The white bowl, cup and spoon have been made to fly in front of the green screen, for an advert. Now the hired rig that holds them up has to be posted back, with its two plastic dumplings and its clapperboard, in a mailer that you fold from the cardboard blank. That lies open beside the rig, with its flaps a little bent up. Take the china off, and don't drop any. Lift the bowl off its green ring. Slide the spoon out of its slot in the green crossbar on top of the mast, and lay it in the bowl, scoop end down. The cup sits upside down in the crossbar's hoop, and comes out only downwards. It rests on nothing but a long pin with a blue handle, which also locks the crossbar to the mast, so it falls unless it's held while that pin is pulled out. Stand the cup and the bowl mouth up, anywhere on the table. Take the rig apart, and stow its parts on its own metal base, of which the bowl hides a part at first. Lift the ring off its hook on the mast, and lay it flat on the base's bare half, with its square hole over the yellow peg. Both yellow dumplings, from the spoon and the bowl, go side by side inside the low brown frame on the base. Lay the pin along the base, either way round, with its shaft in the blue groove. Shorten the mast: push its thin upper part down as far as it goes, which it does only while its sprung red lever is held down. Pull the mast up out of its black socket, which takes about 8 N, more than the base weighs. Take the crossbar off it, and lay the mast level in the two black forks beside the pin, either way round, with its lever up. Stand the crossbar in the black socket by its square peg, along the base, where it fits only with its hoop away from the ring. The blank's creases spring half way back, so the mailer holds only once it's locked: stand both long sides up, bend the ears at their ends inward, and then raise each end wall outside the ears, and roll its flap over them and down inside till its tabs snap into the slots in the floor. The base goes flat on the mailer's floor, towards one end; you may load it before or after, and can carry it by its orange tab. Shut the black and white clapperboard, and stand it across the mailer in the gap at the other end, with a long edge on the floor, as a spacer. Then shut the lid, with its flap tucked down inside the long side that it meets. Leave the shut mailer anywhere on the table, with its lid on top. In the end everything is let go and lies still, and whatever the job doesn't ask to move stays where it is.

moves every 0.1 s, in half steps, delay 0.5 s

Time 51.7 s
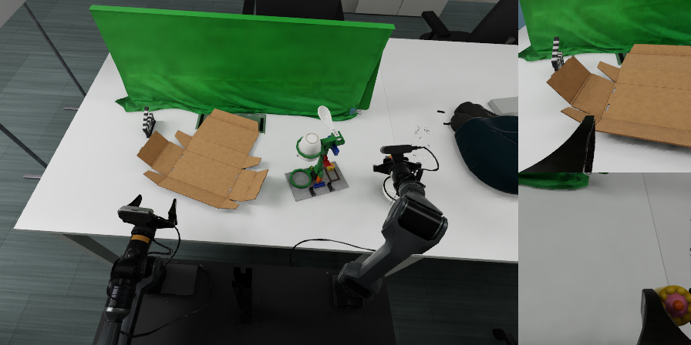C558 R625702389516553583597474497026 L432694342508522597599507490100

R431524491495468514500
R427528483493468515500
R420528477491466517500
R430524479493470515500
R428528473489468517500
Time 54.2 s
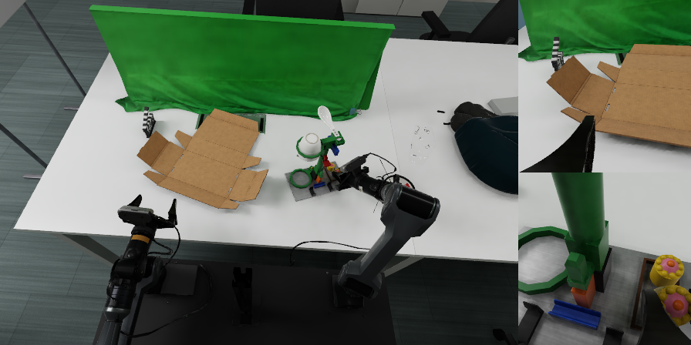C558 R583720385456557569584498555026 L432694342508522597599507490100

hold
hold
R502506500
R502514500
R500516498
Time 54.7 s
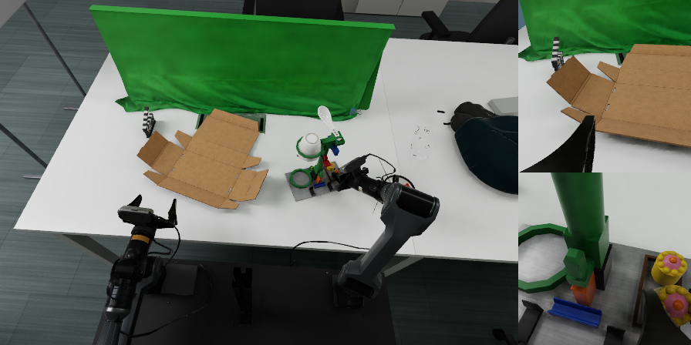C558 R583722384456558569584499555026 L432694342508522597599507490100

R500516498
R500514500
R500512502
R498506502
hold
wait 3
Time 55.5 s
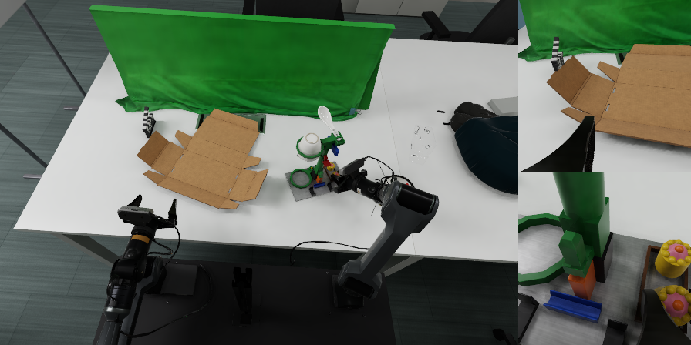C558 R583725384456558568584499555026 L432694342508522597599507490100

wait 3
R498502498500498500514
R500502498500498500513
R500500498500500500508
R500494500
R500492502
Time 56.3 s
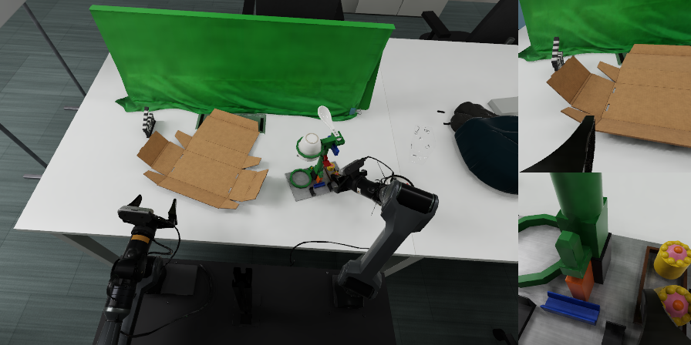C558 R583725384456558569584499554026 L432694342508522597599507490100

R500492502
R508466493
R513442485
R527418480504502498512
R539410479504504496512
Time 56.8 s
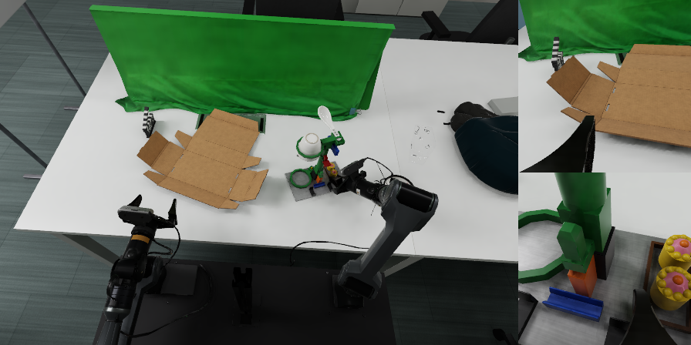C558 R582727384455558568584500555038 L432694342508522597599507490100

R546408499513512489506
R550406523521518481500
R555402540528524474500
R561398548532530470500
R563392544534532470500
R563386540534534470500
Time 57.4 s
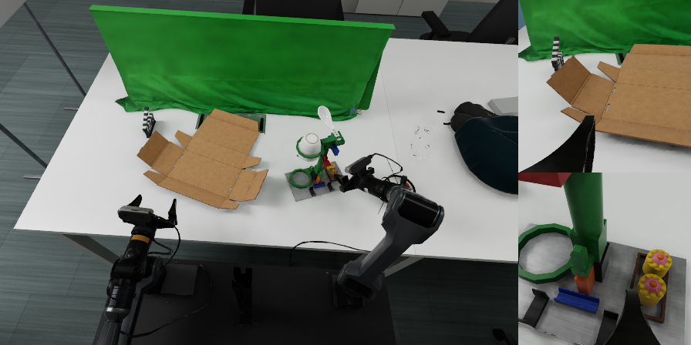C558 R587713380458558570584496554050 L432694342508522597599507490100

R564380534532536470500
R564376528530538472500
R563372516528540476500
R563368508527542478500
R562366498523546482500
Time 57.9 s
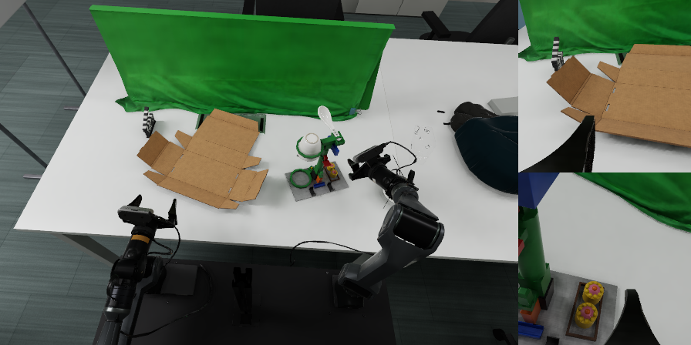C558 R597695387481548586588470536050 L432694342508522597599507490100

R561366490519550489500
R551382480510550499500
R538398475501546508500
R509432481487534521500
R483460489478522530500
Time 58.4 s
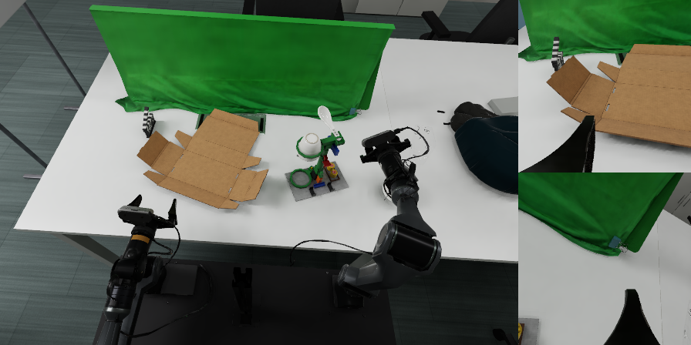C558 R608672391512533594587450506050 L432694342508522597599507490100

R448488502470504536500
R429506511466494536500
R417520520466484532500
R411528524468478530500
R433520519477482522500
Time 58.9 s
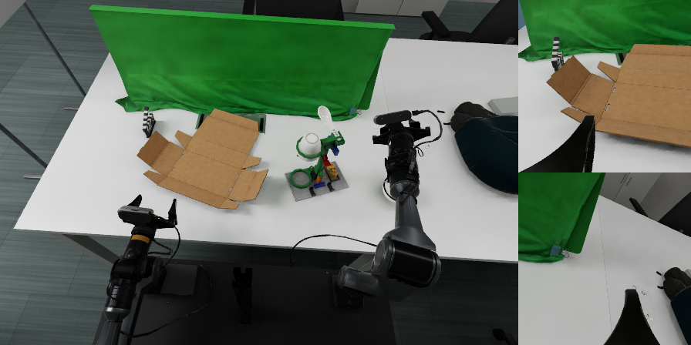C558 R614655388536536586587454483050 L432694342508522597599507490100

R433516519479480519500
R425514519479476519500
R433510517483478517500
R425512517483476519500
R421512518483474519500
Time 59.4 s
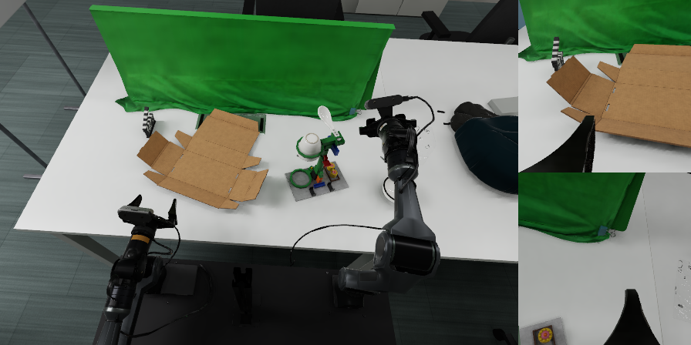C558 R599658391518560578596472499050 L432694342508522597599507490100

R429508515485476517500
R425510513485472517500
R421510514485470517500
R433508513489474515500
R445518514491480511500
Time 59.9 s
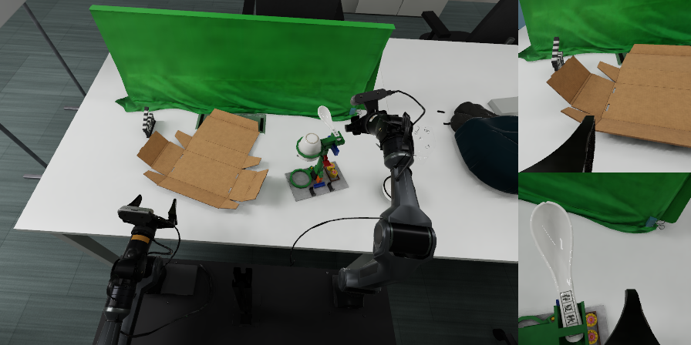C558 R585661394500570571597484517050 L432694342508522597599507490100

R459524515495486508500
R469528514496490506500
R477526514498494504500
R487526513
R491524513
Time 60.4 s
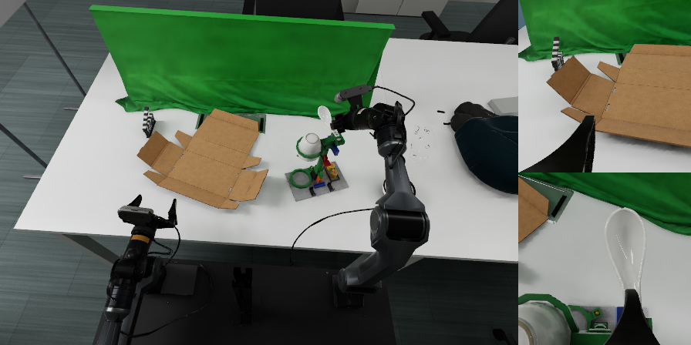C558 R572664397481576562594496534050 L432694342508522597599507490100

R493520513
R493518513
R493516511
R493518511
R495514510
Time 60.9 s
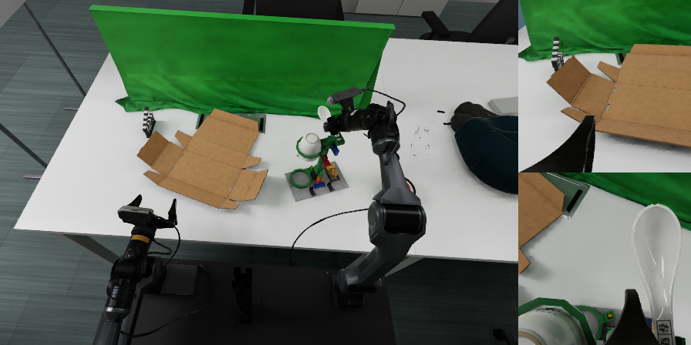C558 R568670399477577560592498538050 L432694342508522597599507490100

R495508508
R496504506
R496502504
R496502504
R496500504
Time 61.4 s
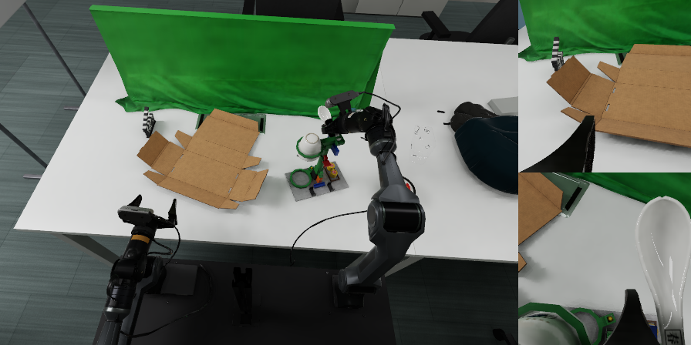C558 R568673400477577560592498538050 L432694342508522597599507490100

R496500504
R496500504
R498500502
hold
hold
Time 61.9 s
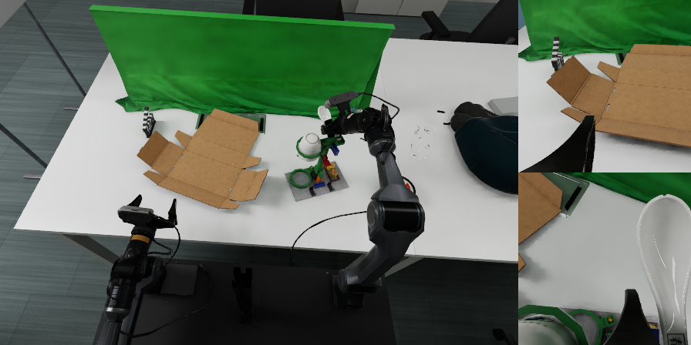C558 R568674400476576560592498538050 L432694342508522597599507490100

hold
R500496500500500500495
R498496498500500500495
R496496498500500500495
R496496498
R496494498500500500490
R498494498500500500490
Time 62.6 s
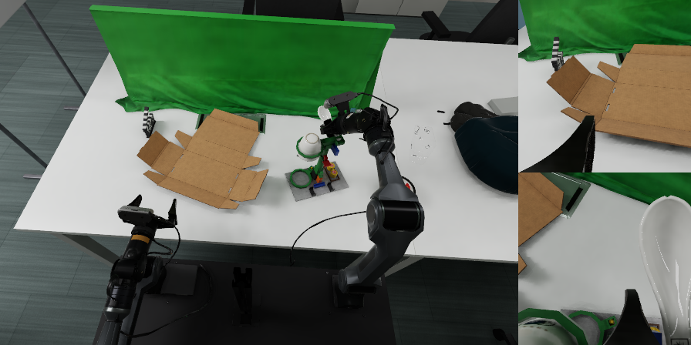C558 R567674400476576560592499538048 L432694342508522597599507490100

R500494498500500500490
R502494498500502500490
R502494498500502500490
R502494498500502500490
R502496498502500500490
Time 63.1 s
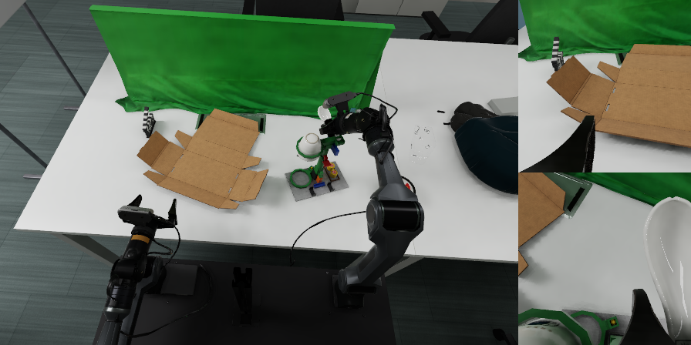C558 R566674400476576560592499539034 L432694342508522597599507490100

R500496498502500500495
R500496498502500500495
R495494514502500500495
R488492531502500500505
R483490543
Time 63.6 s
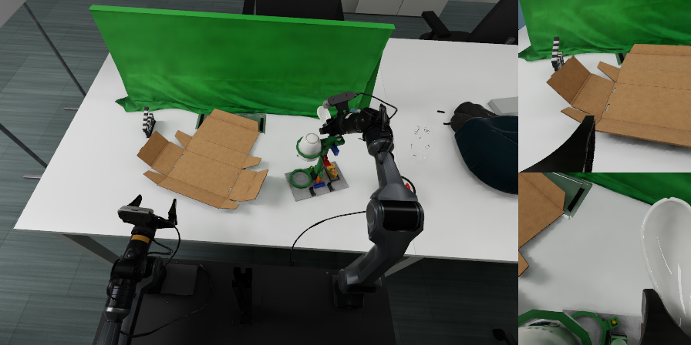C558 R566674400476576560592499539025 L432694342508522597599507490100

R481492547
R493498547
R507502544
R537504538494502500500
R564504532492504501500
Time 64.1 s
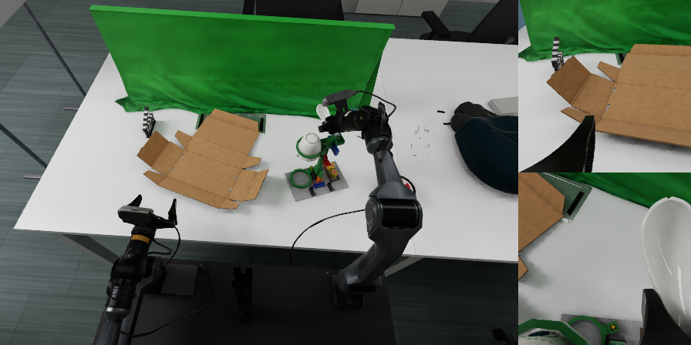C558 R565672404476575561592498539025 L432694342508522597599507490100

R585520514488512501500
R588534496484518501500
R577542487484518501500
R575550477482522501500
R576558471478526502500
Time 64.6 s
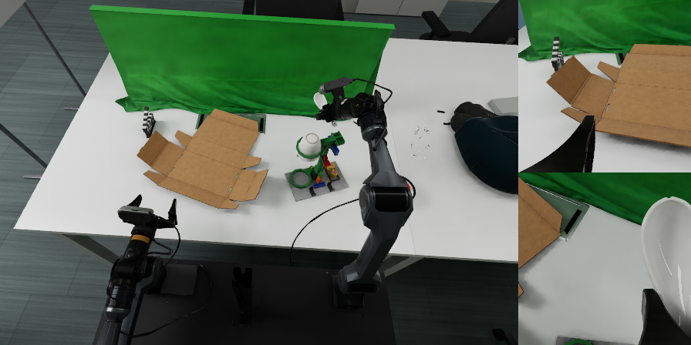C558 R567670413476575561593498538025 L432694342508522597599507490100

R580560464476528502500
R581554458478528502500
R581552454480528503500
R579548452480528503500
R575544449482530503500
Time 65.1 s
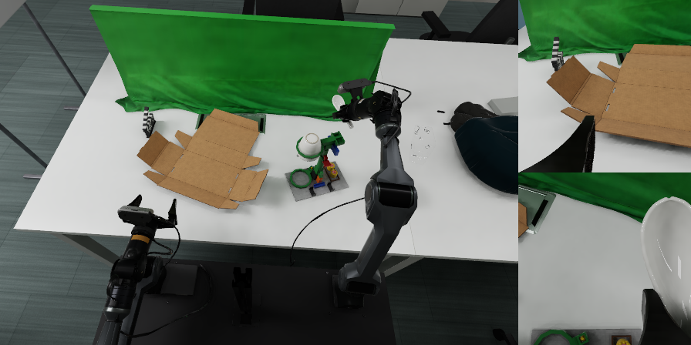C558 R582676411483580557597502526025 L432694342508522597599507490100

R574542445482530501500
R570542445480528501500
R570540443482528501500
R568540439482530503500
R566542435480530503500
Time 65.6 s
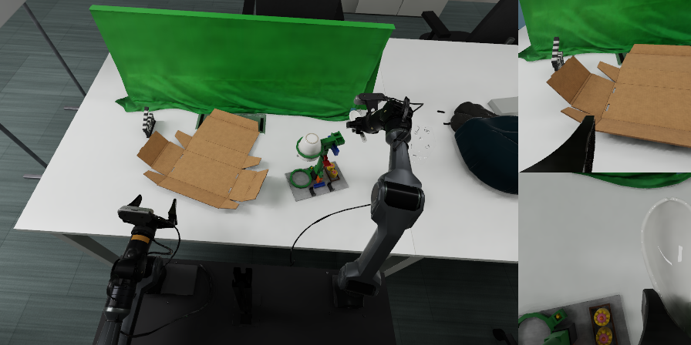C558 R598685404492587549600505506025 L432694342508522597599507490100

R564540433480530503500
R561540430480530503500
R557538428482528503500
R555538424482528503500
R551538422480530503500
